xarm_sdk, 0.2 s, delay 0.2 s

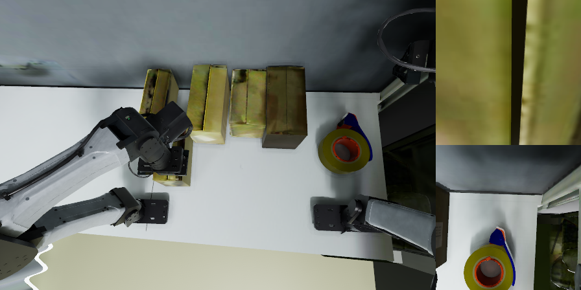R 277 -351 308, 44 0 -90, 0 -100 0, 98. L 113 188 107, -11 0 -99, 0 -100 0, 76. Camera 5 -1 712, 28 9 -95, 3 -100 -9
right.set_servo_cartesian([277.1, -351.4, 307.9, -179.8, -26.2, -0.1])
right.set_gripper_position(850)
left.set_servo_cartesian([113.0, 187.9, 107.2, -179.9, 6.5, 0.0])
left.set_gripper_position(661)

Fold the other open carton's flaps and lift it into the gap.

left.set_servo_cartesian([126.4, 187.5, 109.8, -180.0, 4.8, -2.7])
left.set_gripper_position(304)
